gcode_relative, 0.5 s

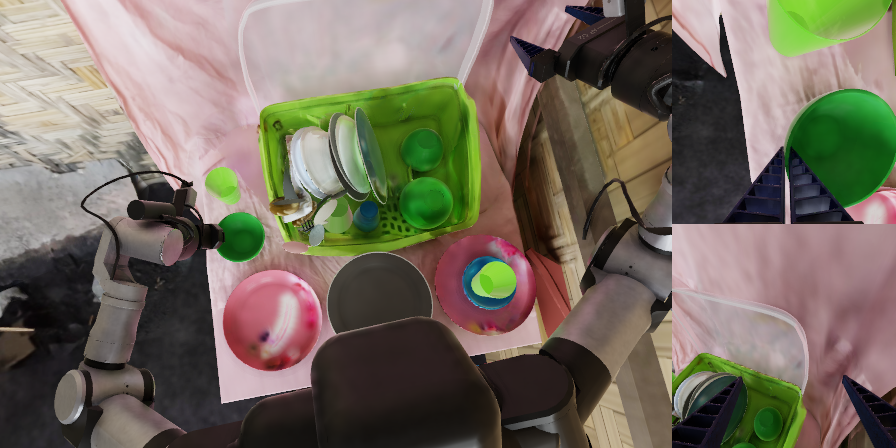R 526 -386 507, 86 29 -41, 32 -95 -1, 103. L 430 246 56, 22 -25 -94, -17 -96 22, 6. Camera 150 17 1076, 24 -5 -97, -22 -98 0

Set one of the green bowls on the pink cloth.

T2 G91 G1 X-0.1 Y0.9 Z-4.5 A0.5 B0.2 C-0.2 S26.4
